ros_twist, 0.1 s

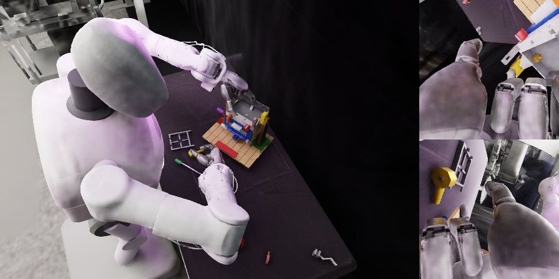R 310 26 82, -47 78 -42, -83 -24 50, 46, tips -56 -66 198, -51 -121 198, -27 -77 96, -7 -80 91, 11 -88 81. L 501 28 248, -12 -63 -77, 97 10 -23, 67, tips -57 57 196, -57 136 197, -27 77 97, -6 80 92, 12 87 83. Camera 120 -559 1063, 22 52 -83, 92 -40 -1

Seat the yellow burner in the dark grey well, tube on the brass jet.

right_twist: {linear: {x: -0.011, y: 0.039, z: -0.039}, angular: {x: -0.52, y: -0.94, z: 0.35}}
right_gripper: {position: 0.048}
right_thumb: {thumb_x: 0.000, thumb_y: 0.000, thumb_z: 0.000}
right_index: {index_x: 0.000, index_y: 0.000, index_z: 0.000}
right_middle: {middle_x: 0.000, middle_y: 0.000, middle_z: 0.000}
right_ring: {ring_x: 0.000, ring_y: 0.000, ring_z: 0.000}
right_little: {little_x: 0.000, little_y: 0.000, little_z: 0.000}
left_twist: {linear: {x: 0.000, y: 0.000, z: 0.000}, angular: {x: 0.00, y: 0.00, z: 0.00}}
left_gripper: {position: 0.070}
left_thumb: {thumb_x: 0.000, thumb_y: 0.000, thumb_z: 0.000}
left_index: {index_x: 0.000, index_y: 0.000, index_z: 0.000}
left_middle: {middle_x: 0.000, middle_y: 0.000, middle_z: 0.000}
left_ring: {ring_x: 0.000, ring_y: 0.000, ring_z: 0.000}
left_little: {little_x: 0.000, little_y: 0.000, little_z: 0.000}
